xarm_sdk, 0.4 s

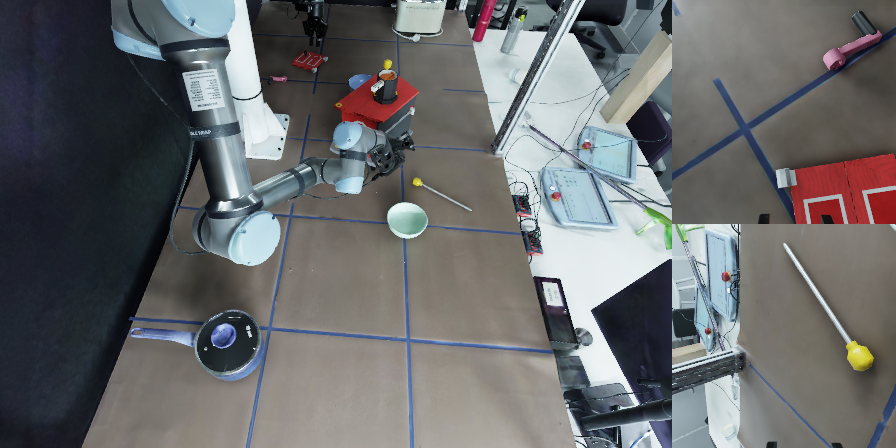R 586 -221 173, 66 46 -59, -62 -9 -78, 39. L 193 524 117, -3 -35 -93, -83 53 -18, 36. Camera 404 -1125 1024, -3 57 -82, 100 7 1
right.set_servo_cartesian([585.9, -221.4, 172.6, -127.0, 13.1, -64.7])
right.set_gripper_position(381)
left.set_servo_cartesian([193.1, 524.0, 116.6, -169.3, -17.9, -126.3])
left.set_gripper_position(354)

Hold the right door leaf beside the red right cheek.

right.set_servo_cartesian([585.8, -221.3, 172.5, -127.0, 13.1, -64.7])
right.set_gripper_position(377)
left.set_servo_cartesian([175.5, 556.2, 113.6, -171.5, -17.4, -123.4])
left.set_gripper_position(353)
